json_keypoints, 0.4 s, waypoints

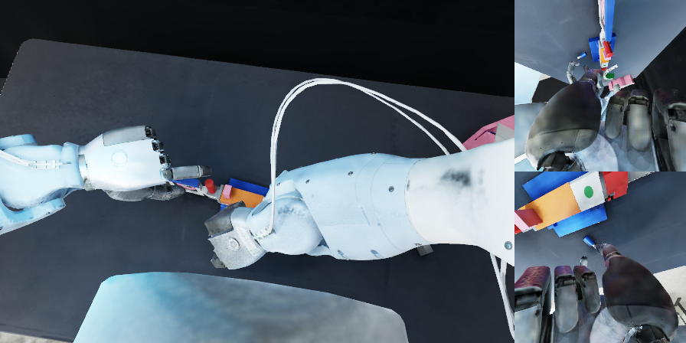R 314 22 49, 25 5 -97, 17 -99 0, 31, tips -54 -73 198, -50 -110 198, -27 -76 98, -7 -80 92, 11 -87 83. L 398 104 159, 21 -50 -84, 44 -72 54, 39, tips -50 73 198, -49 120 198, -22 76 100, -3 78 94, 16 85 83. Camera 201 -15 773, 33 2 -94, 5 -100 0
{"right": {"points": [283.8, 16.2, 165.4, 309.8, 46.8, 49.5, 318.5, -3.6, 49.4], "thumb": [-53.9, -73.1, 198.0], "index": [-50.0, -109.9, 198.1], "middle": [-27.3, -75.6, 98.1], "ring": [-7.1, -79.8, 92.3], "little": [10.6, -87.4, 83.4]}, "left": {"points": [372.8, 164.5, 259.9, 410.7, 82.9, 175.1, 385.0, 125.2, 143.4], "thumb": [-50.2, 72.8, 198.1], "index": [-49.3, 120.4, 198.4], "middle": [-22.1, 75.8, 99.6], "ring": [-2.7, 77.8, 94.5], "little": [15.8, 84.7, 83.4]}}

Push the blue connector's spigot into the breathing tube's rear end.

{"right": {"points": [290.4, 17.8, 128.4, 316.1, 49.9, 12.5, 326.0, -2.8, 12.5], "thumb": [-53.7, -73.5, 197.9], "index": [-49.8, -109.4, 197.9]}, "left": {"points": [372.8, 164.5, 259.9, 411.1, 82.1, 175.7, 384.6, 125.9, 142.8], "thumb": [-50.1, 73.0, 198.1], "index": [-49.2, 120.1, 198.3]}}
